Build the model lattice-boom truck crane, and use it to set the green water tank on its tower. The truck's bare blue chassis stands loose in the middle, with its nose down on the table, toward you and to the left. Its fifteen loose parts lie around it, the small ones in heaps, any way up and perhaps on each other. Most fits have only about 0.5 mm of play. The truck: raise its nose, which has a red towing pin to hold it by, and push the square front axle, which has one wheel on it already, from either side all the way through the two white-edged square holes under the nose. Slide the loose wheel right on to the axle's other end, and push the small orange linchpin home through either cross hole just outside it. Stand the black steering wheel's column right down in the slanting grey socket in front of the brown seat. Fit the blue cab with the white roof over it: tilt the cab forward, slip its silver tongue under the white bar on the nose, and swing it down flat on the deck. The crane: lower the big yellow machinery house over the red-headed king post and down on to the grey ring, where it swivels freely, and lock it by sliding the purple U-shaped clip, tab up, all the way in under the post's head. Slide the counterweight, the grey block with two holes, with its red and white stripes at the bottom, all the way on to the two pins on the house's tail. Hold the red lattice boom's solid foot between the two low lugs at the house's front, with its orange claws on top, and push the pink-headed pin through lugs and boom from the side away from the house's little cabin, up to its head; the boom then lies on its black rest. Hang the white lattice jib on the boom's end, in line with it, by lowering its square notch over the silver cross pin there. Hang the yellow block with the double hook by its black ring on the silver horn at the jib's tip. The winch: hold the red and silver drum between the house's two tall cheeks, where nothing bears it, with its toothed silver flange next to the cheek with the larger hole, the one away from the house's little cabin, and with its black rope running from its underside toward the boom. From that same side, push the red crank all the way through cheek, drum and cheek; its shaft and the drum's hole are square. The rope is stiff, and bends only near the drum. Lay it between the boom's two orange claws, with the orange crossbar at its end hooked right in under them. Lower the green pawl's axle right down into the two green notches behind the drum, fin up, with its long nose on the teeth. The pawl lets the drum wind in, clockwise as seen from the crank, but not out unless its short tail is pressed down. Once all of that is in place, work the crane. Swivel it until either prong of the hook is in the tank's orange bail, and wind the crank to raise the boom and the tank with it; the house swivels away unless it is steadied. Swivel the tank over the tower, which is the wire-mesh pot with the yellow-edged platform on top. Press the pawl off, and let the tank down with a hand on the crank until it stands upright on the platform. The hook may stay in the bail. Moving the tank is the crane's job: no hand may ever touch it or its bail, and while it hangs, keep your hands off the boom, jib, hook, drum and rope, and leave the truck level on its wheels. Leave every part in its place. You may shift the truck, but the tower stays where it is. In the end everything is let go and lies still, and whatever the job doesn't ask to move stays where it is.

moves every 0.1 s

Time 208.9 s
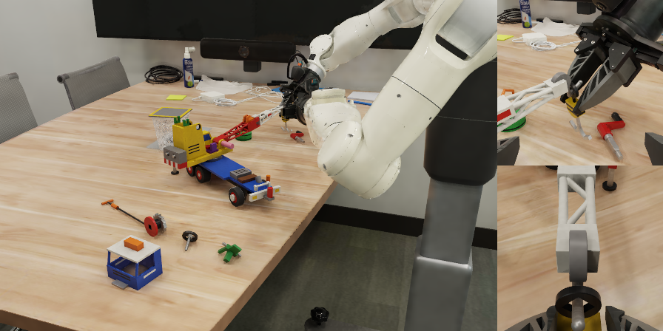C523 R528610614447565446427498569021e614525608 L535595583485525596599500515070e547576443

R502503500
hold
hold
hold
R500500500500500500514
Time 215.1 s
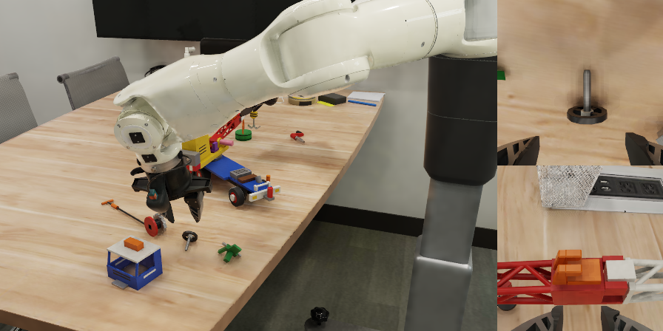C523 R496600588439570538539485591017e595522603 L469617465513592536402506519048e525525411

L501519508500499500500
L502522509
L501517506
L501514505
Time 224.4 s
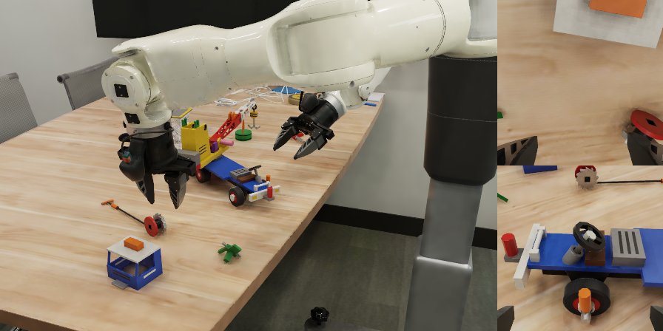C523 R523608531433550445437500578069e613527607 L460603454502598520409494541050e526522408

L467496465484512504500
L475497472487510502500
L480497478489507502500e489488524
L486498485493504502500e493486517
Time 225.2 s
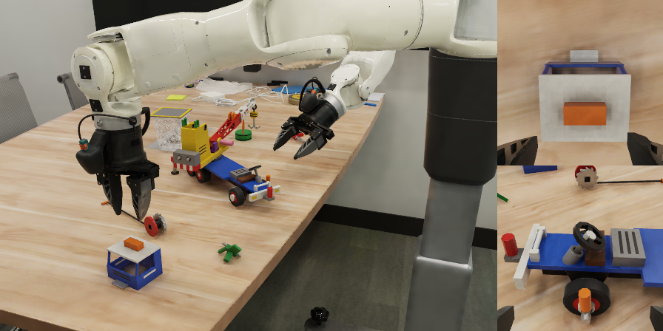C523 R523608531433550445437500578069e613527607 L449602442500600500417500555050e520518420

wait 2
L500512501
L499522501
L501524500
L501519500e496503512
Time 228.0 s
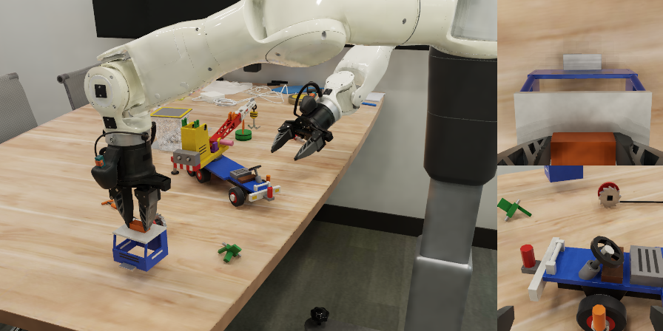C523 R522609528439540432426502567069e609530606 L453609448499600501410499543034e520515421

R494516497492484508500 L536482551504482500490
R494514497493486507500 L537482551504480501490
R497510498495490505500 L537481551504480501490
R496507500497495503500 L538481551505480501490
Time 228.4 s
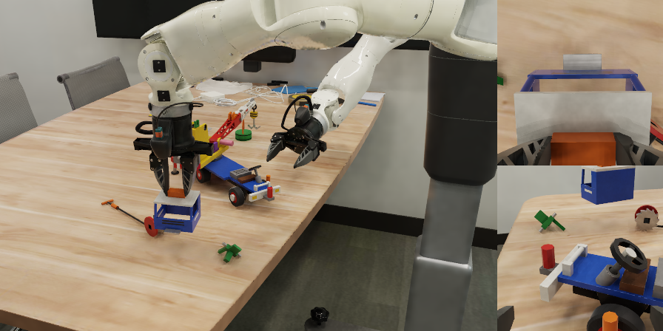C523 R520613526449527418415500553069e601536603 L468602468497600505401496512034e523510415

R498503499 L537481551505480501490
L537482550504480500490
L538483550504480500490
L538483550505481500490e498456526
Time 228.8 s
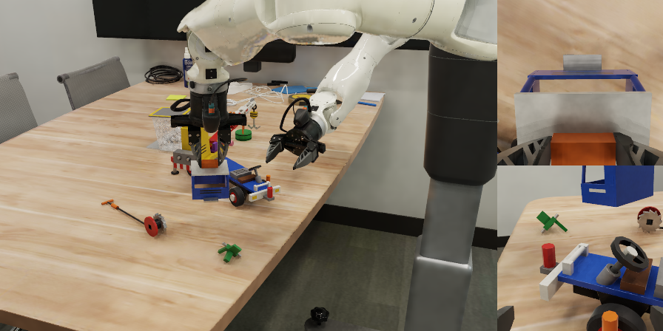C523 R520614526450526417414500552069e600537602 L480596486495599511401497487034e523509415

L538480548503477500490e499451531
L545479552502472500490e500456536
L549478555502469499490e501455542
L553478556501467498490e504454549
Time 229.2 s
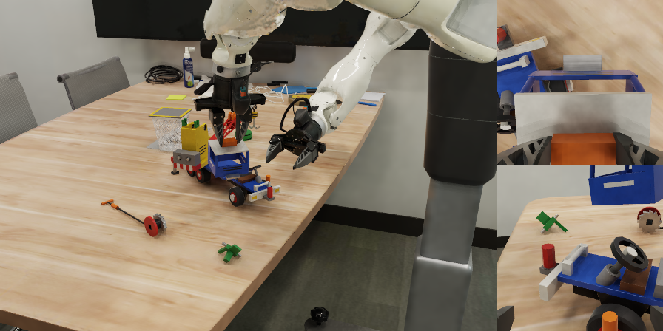C523 R520614526450526417414500552069e600537602 L491589505492598519407499464034e522497425

L546485543499471498490e505460545
L537493528497476499490e505469539
L524502512496485499490e504481527
L510507501497496500490
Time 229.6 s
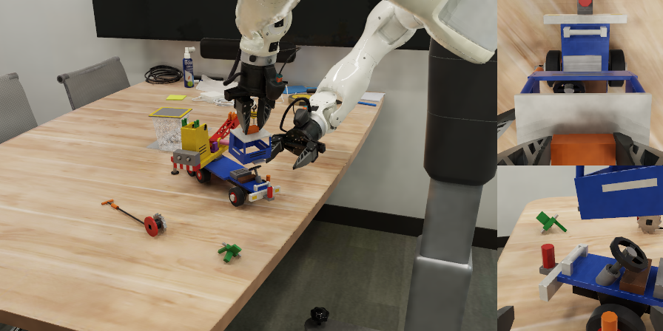C523 R520614526450526417414500552069e600537602 L502587515490598516418501443034e523488436

L500506498
L499503500
hold
hold
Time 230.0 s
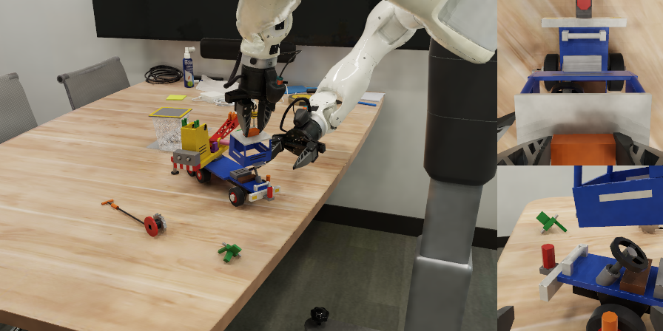C523 R520614526450526417414500552069e600537602 L502588515490598515418500443034e523488436

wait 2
L500508499
L501514498498499501490
L502516498
L502513500
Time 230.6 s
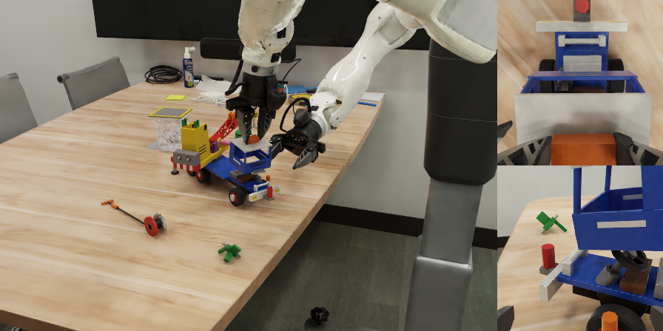C523 R520614526450526417414500552069e600537602 L502593515489598513418498442034e522490438

L500511499
L500506500
L500505500
L500506500
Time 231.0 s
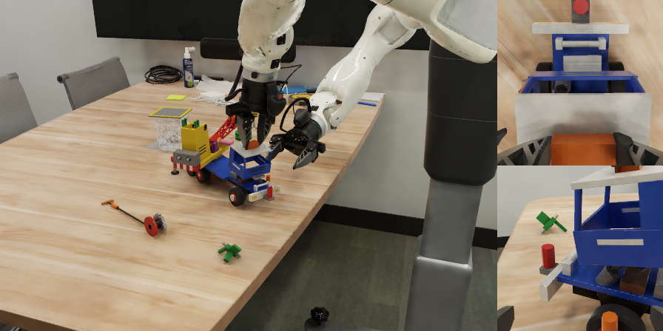C523 R520614526450526417414500552069e600537602 L502596515489598513418498442034e521491439

L501508500
L501508500
L501506500
L500503500
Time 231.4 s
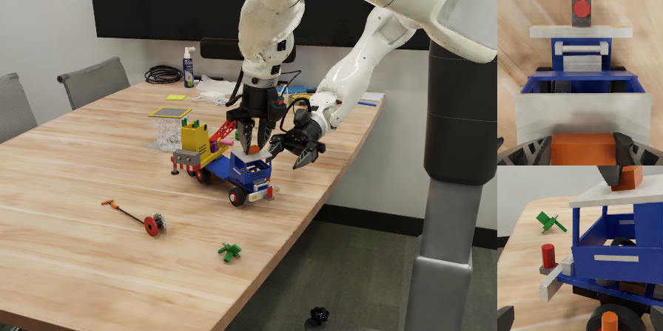C523 R520614526450526417414500552069e600537602 L502599515489599513418498442034e520493439

hold
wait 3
L500503500501501499490
L500505500
L500504499
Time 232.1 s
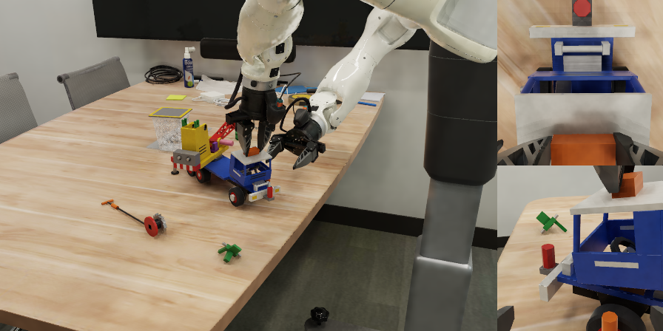C523 R520614526450526417414500552069e600537602 L502600515490598514418500443034e520494439

hold
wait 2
L500501500
L500503500
L502502498
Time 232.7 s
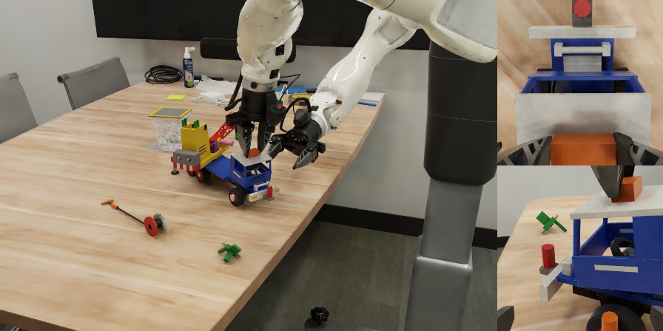C523 R520614526450526417414500552069e600537602 L502601515490598514418500443034e520494439

L503501496
L504500494
L504500494
L502500497
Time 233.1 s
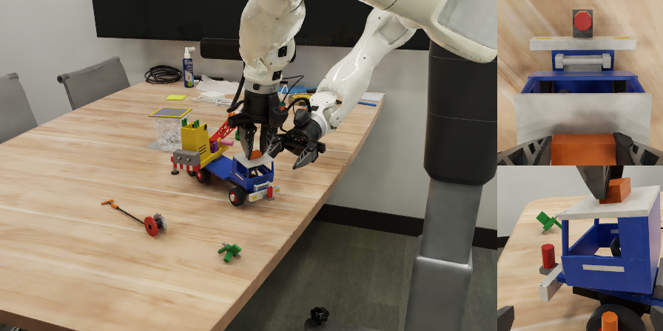C523 R520614526450526417414500552069e600537602 L503601513490599514418500443034e520494438

hold
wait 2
L499501501496500497490
L498503503492500495490
L497503504494500496490
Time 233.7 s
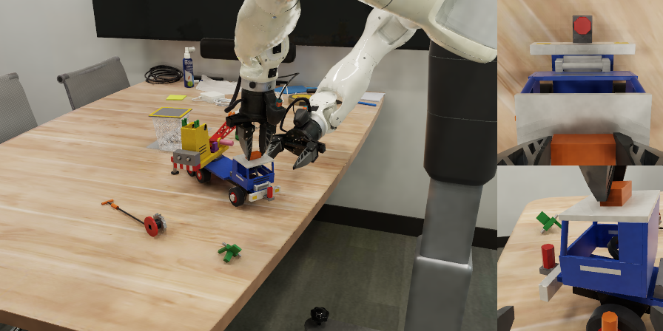C523 R520614526450526417414500552069e600537602 L503602513494600508418500443034e520494443

L497504504494500496490
L497505504493500495490
L498504503494500496490
L499502502497500498490e503495514
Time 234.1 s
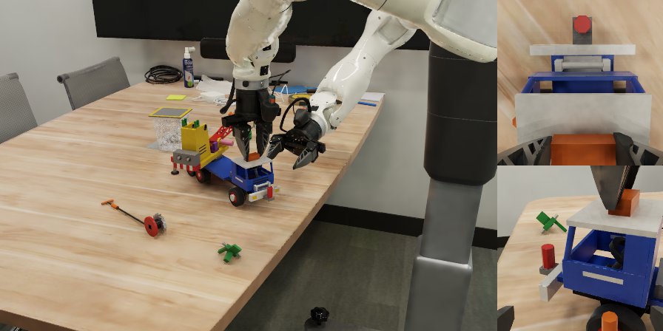C523 R520614526450526417414500552069e600537602 L502603514500600500418500443034e520496450

Le503494508
hold
hold
hold
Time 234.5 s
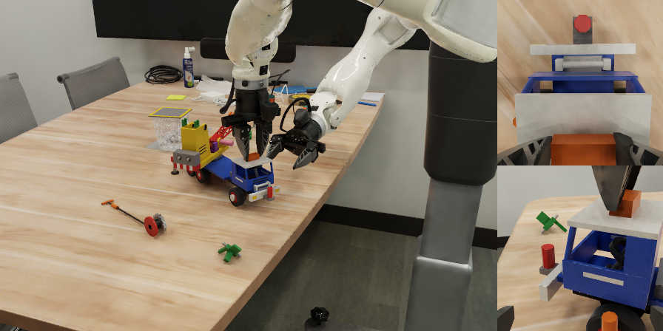C523 R520614526450526417414500552069e600537602 L502603515500600499418500443034e520494451

R498500505503501502474 L500501499500500500514
R496499509506503505474 L500501499500500500508
R492497520511506511485
R490497528516509515500 Le503493506
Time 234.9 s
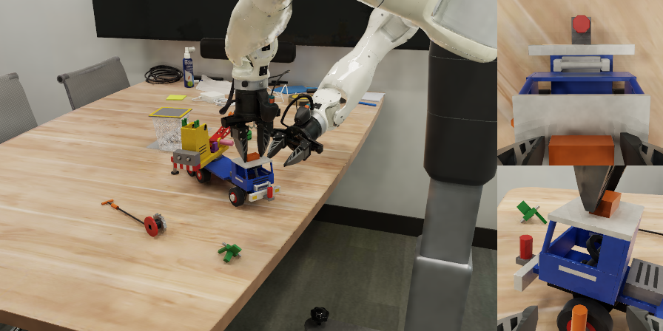C523 R517613532441529425419483556044e602536603 L502603514500600499418500443041e520494451

R488496533518511517500 L501485501e507483504
R488495532519511517500 L499470500
R487495533520511517500 L496469500501497501500
R487494532520510517500e516503502 L496475498502493501500
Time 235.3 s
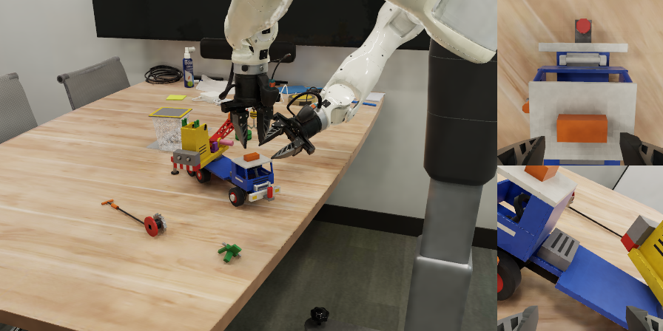C523 R511611544424531442435451559043e608533605 L502595515500600500419500442041e523487451

R488496532520511515500e514505501 L492489493504483502500
R488495533521511514500 L487500489506476503500
R488495532522511512500 L486506484506473502500
R487495533523511511500 L486506485506472502500
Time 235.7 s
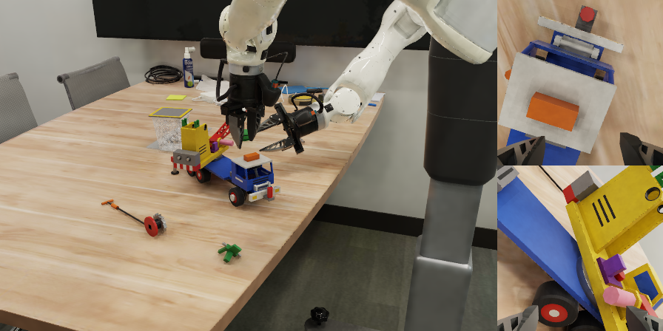C523 R504609560409528469461419544043e611535606 L497593510495600508445504416041e524484445

R487495531523511510500 L486507485506472502500
R487495530524512509500 L486507486507472502500
R487496530524511507500 L486507486508471501500
R487496529523511506500 L486507486508472500500
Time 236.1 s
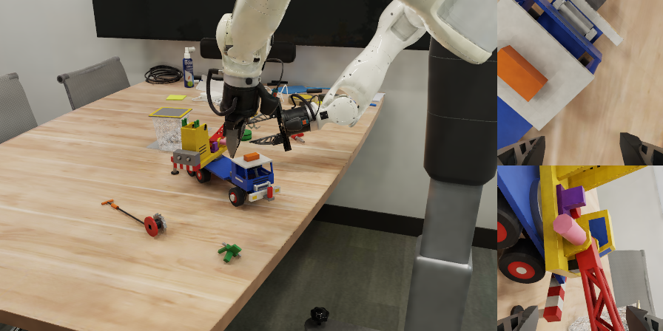C523 R499607574403522495477404517043e608537604 L491596505488598515485513402041e524485437

R489496526520510505500e494511495 L486507486508472500500
R490497521518508504500e494512495 L487508486509472500500
R492498519514507504500 L487508487510473499500e498517471
R494498514511506503500 L487508487511473498500e498520470
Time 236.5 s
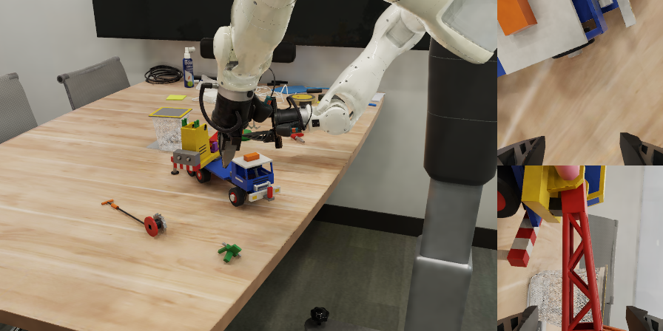C523 R495606581402515510484401497043e606541603 L485599500482596520520524405041e524489429

R496500510507504502500 L487507488512473498500
R497499505504502501500 L486507488512473498500
R499500504 L486507488512473497500
L486507488512474497500
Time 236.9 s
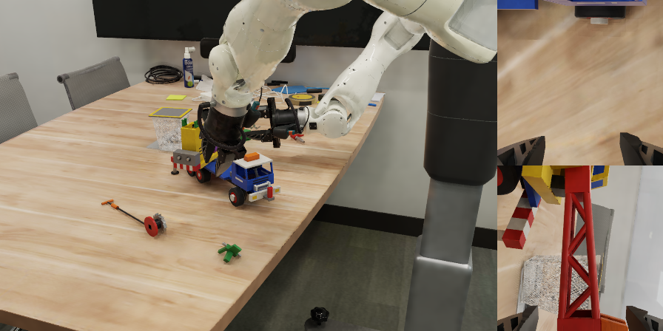C523 R494605584402513516486402491043e604542602 L479602494475592529560538430041e524498417

L485507488513474496500
L485507487513474496500e506525475
L483507486513474496500e508526475
L484507488514474495500
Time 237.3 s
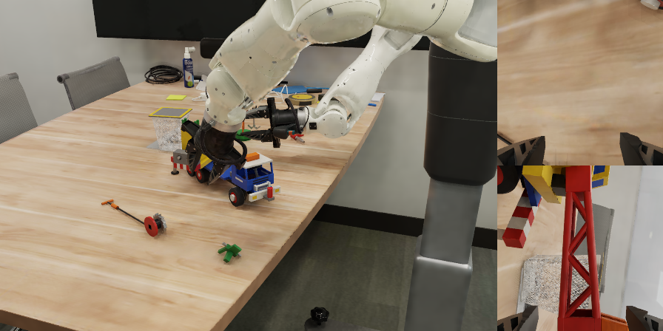C523 R494605584402513516485402490043e604542602 L474605489469588536583543466041e527507407

L483506487515474495500
L483506486515475495500
L483507485514475494500
L483507486515476493500
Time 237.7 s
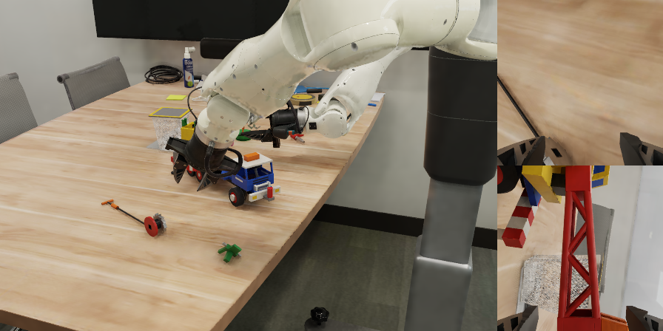C523 R494605584402513516485402490043e604542602 L468608484463582543592537508041e531514401

L483507486516477493500
L483507484515476493500
L484507484515477492500
L484507486515479492500e508515492
